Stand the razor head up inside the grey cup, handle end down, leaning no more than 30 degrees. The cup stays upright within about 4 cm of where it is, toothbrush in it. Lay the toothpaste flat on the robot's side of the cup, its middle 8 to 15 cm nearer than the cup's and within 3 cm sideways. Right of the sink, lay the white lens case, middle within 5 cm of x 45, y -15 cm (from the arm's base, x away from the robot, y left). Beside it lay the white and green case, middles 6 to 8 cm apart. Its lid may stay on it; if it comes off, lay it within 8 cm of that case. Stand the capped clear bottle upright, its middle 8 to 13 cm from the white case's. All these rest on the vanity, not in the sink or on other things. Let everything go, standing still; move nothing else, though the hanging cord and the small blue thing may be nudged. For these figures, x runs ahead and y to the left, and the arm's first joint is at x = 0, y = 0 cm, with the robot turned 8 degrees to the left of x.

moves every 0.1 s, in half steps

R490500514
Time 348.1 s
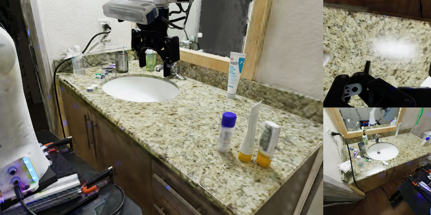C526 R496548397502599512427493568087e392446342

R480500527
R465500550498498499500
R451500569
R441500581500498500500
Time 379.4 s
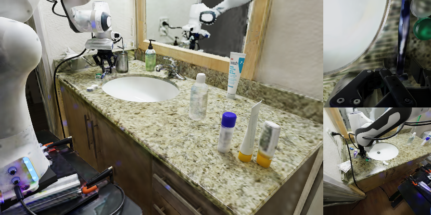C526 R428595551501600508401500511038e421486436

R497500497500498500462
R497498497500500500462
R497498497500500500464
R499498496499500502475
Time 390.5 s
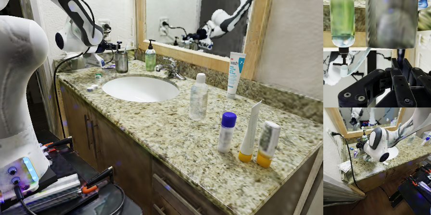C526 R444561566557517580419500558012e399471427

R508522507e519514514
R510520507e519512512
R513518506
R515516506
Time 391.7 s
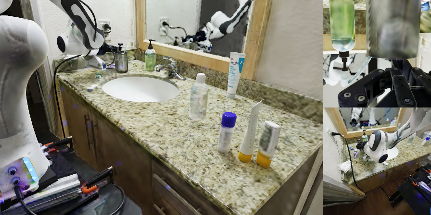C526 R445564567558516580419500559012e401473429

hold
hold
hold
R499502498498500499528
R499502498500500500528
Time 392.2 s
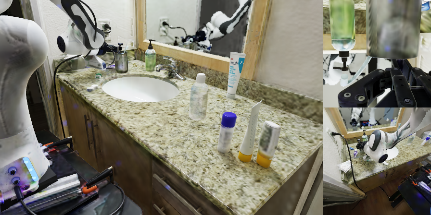C526 R445564567558516580419500559016e401473429

R499500498500500500528
R499500498500500500519
R499500498500500500510e520494497
Re522494496
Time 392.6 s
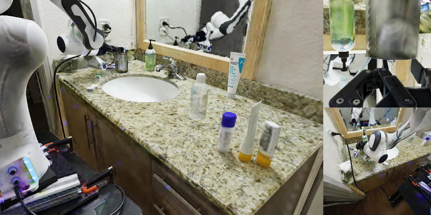C526 R445564567558516580419500559040e402473429

R501480498
R505458497
R499430498498500501500
R491412495492500506500
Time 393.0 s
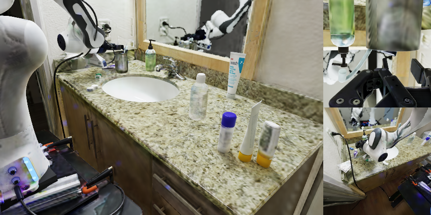C526 R445559568558515580419501559040e404471428

R479414492480500517500
R472422490469502527500
R465444490461500533500
R460462493457500533500e534470470
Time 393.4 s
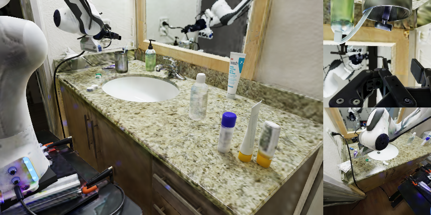C526 R442548567557532575420501560040e407465422

R457486496456498535500
R455502497456496535500
R456512495456494535500
R454516493458492536500
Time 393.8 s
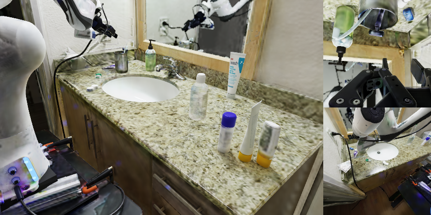C526 R437548566550558565420502560040e412463420

R455520489459488534500
R458522486460486532500
R462528479458484530500
R464534473457482527500
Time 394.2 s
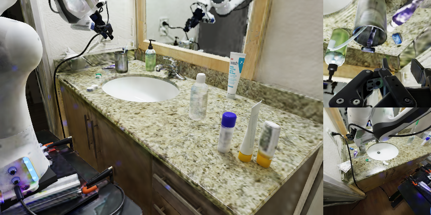C526 R431550564535577554415501553040e417464420

R465542471457478527515
R465548469457474525515
R466554465460472524513
R467558461460470522500
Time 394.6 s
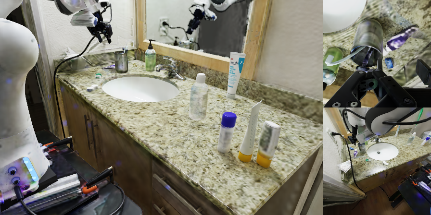C526 R427556558520590540409502540055e422465420

R469562456461466518500
R470562454464464517500
R471564450465462515500
R472566446467460513500
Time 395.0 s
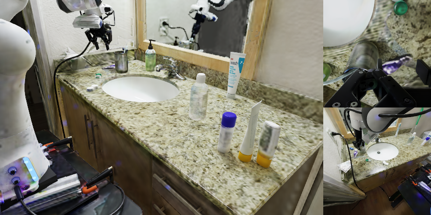C526 R424564550509596526402503521055e426467421

R475566443468458511500
R475564443470460510500
R479548457477472508500
R480542461479476507500
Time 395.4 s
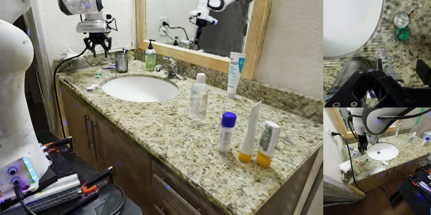C526 R423572543503599514400503501055e429470422

R480536463481478507500
R481534463482480505500
R485526473486486506500
R486524475486490504500
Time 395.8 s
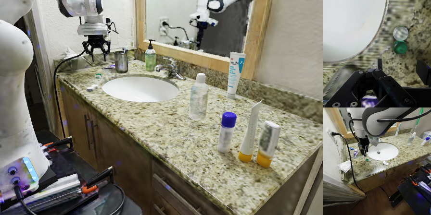C526 R421576539502600508401503489055e430471423

R488522478488492505500
R488522478488492505500
R487522480489492503500
R489518482491494504500e491506508
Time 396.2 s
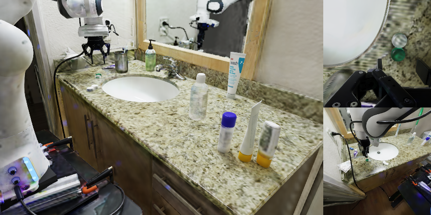C526 R421578537501600504401502484055e430471424

R490518485491494504500
R490518483491494502500
R489516482491496502500
R490514485491498502500
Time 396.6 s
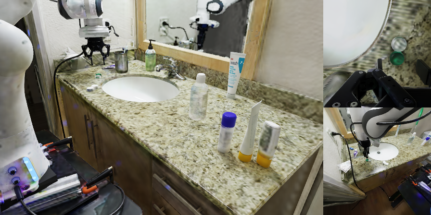C526 R421580535501600502402502479055e430472424

R491512487493502502500
R493510490493502502500
R492508491495504503500
R492508491495504503500
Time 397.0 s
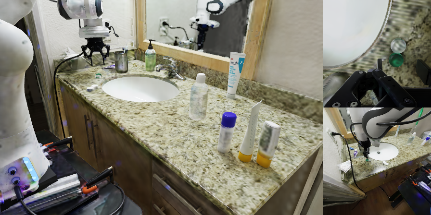C526 R420580535501600501402501478055e430472424

R492508491495504503500
R493506494
R497504497
hold
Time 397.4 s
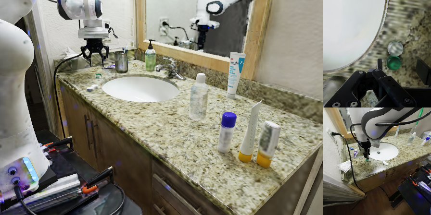C526 R419581534500600499402500480055e429472425

hold
hold
hold
hold
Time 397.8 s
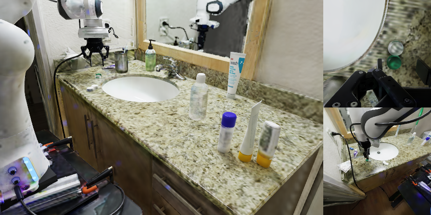C526 R420581534500600499402500480055e429472425

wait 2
R498514499
R498528499
R500544500500502500500
R499552502
R500552506502504499500
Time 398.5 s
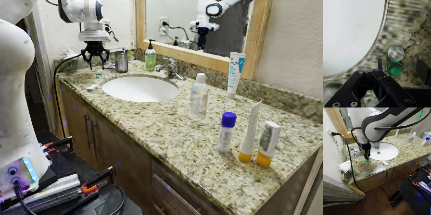C526 R419586532499600497402499480055e429474426

R499538510505504497500
R500530515507504498500
R502524515507504498500
R502524515507504496500
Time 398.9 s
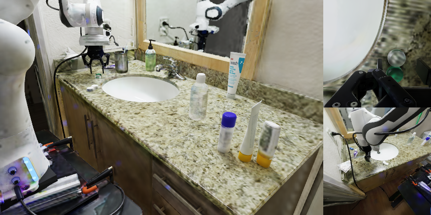C526 R419590532499600496402498480055e429476428

R502524515507506496500
R502522515507506496500
R502522515507504496500
R504522516507504496500
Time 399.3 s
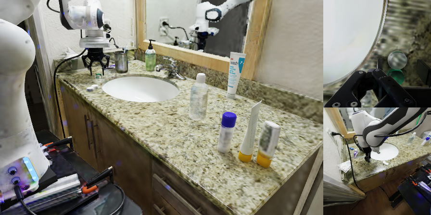C526 R419593532498600496402498481055e430477428

R504518516507504496500
R504514516507504496500
R504510516508504494500
R504508516508504494500
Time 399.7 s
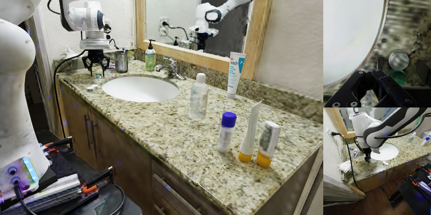C526 R419594533499600497402498482055e430478429

R503506511507502496500
R500504506
hold
R501502496
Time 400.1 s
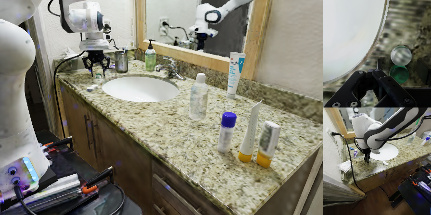C526 R419595535500600500402500483055e430478429

R500500494
R500500494500500500460
R500498494500500500460
R502498494500500500460
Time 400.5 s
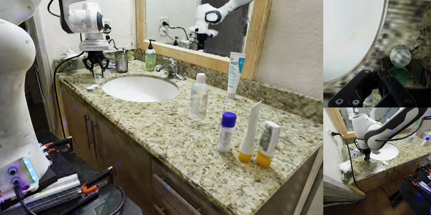C526 R419596534500600500402500483037e430478429

R501496496500500500460
R503496497500500500467
R503496497500500500472
R503496497500500500472
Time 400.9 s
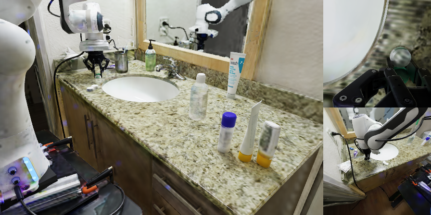C526 R419596534500600500401500483028e430478429

R501496496500500500472
R499496498
R499496498
R498496499
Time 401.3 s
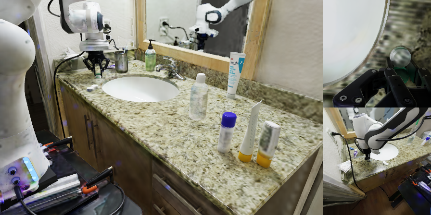C526 R420595534500600500401500483027e430478429

hold
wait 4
R498484499
R498466499
R504440493500502500490
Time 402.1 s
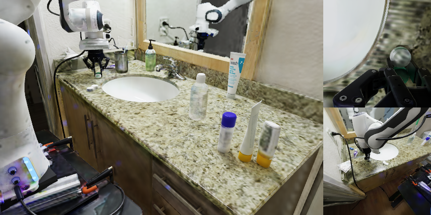C526 R420593535500600501402501483027e430477428

R509420484498504501490
R521416462496508501490
R529420442493512502490
R539440424493516502490
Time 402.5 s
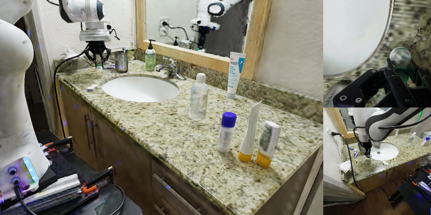C526 R424582533501600503401502486027e430470423

R545458411493520502490
R549476404493522502490
R548488406495522503490
R547492410499524504490
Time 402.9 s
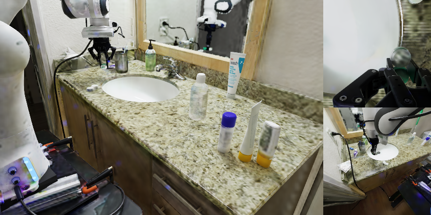C526 R433579520502600499400502496027e431463414

R545494415501524504490
R545494417501524504490
R547492418501522502490
R546492420501522502490
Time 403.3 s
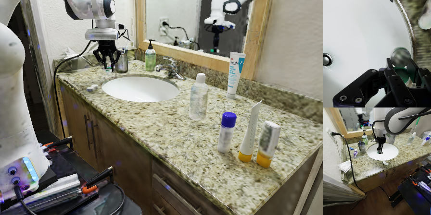C526 R441579508501600498400501507027e431457406

R546490422501524502490
R547490424503524503490
R549490425504524501490
R550490427504522501490
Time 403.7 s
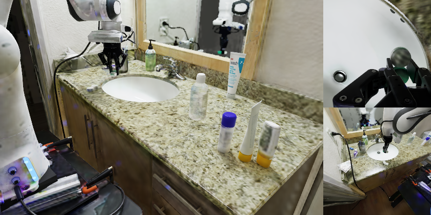C526 R449580496501600498402501518027e429452399

R550488427504522501490
R552488430504522501490
R552486430503520503490
R551486431503520503490
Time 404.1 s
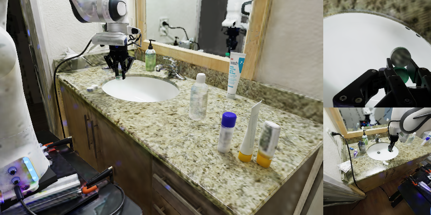C526 R458580484501600498405502530027e427449393

R551486433503518503490
R552488434506518502490
R552488436506518502490
R552488436506518502490
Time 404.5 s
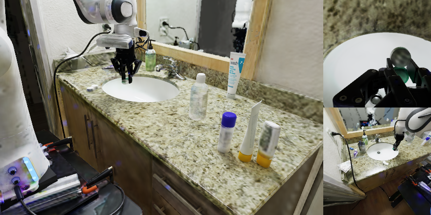C526 R467581472501600497409502541027e425447388

R552486436504516501490
R553486438506516502490
R553486438506516502490
R555488439506518502490
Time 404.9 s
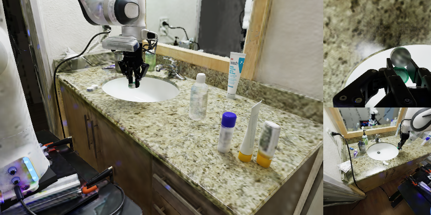C526 R475581460501600497414502551027e423445384

R555488439506518502490
R555488441506516502490
R555488441506516502490
R556488443506516502490
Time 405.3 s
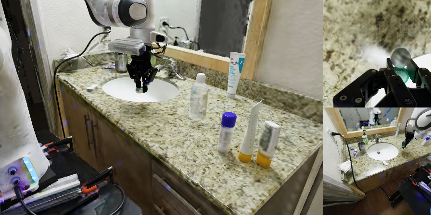C526 R484581448500600497420502560027e423444380

R556488443506516502490
R558488444506516502490
R558488444506516502490
R558492444506516502490
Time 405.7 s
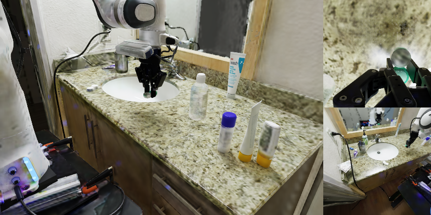C526 R492581437500600497427502568027e423444378

R560496444506516500490
R559508446506516500490
R556516450506516500490
R542514470504510501490
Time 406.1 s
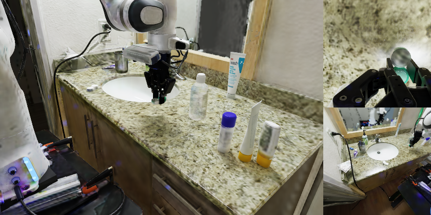C526 R500582426500600498435502576027e425444376

R534528485504506501490
R530538496
R527544500504500501490
R524534503
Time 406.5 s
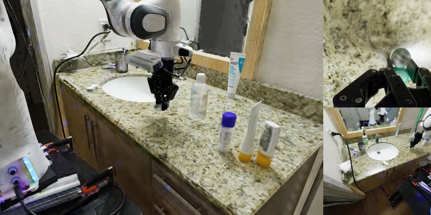C526 R502587423500600499438501578027e428445376

R524532505
R522528509
R522526511
R522526511
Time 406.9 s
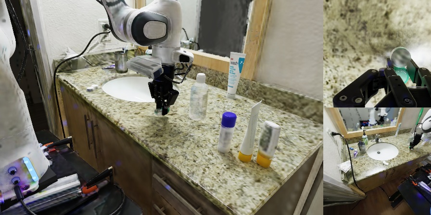C526 R502590422499600499438500579027e431446377

R521522508
R521520508
R521520508
R520520510
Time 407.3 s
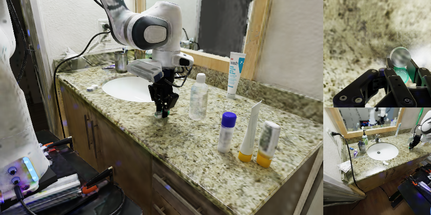C526 R502593422499600500438500578027e433447378

R520516510
R520512510
R521508508
R521506508
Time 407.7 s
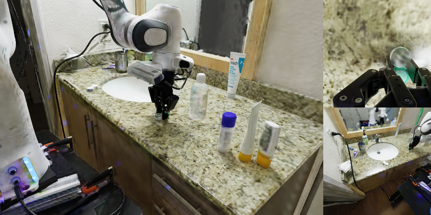C526 R502594422500600500438500578027e434447379

R520504510
R516502509
R512502510
R505500506
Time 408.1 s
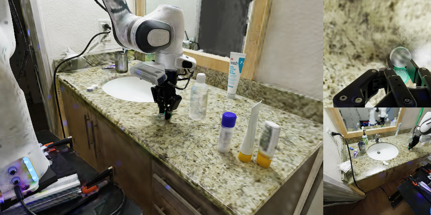C526 R505595423500600500437500578027e436448379

hold
hold
R496498499
R496498499
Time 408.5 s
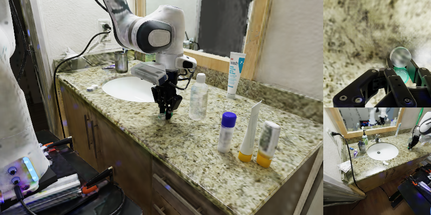C526 R505595424500600500437500577027e436448379

R497498497
R497498497
R497498497
R497498497
R496498499
R496498499
R496498499
R496498499
R496498499
R496498499
R498496499
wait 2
R498496499500502500524
R498496499500502500524
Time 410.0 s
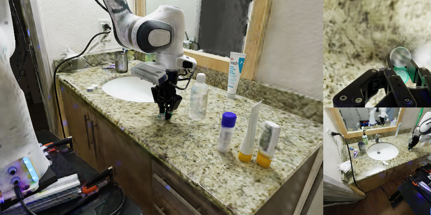C526 R505595424500600499437500577031e436448379

R498496499500502500524
R498498499500502500517
R498482501500502500508
R498464501
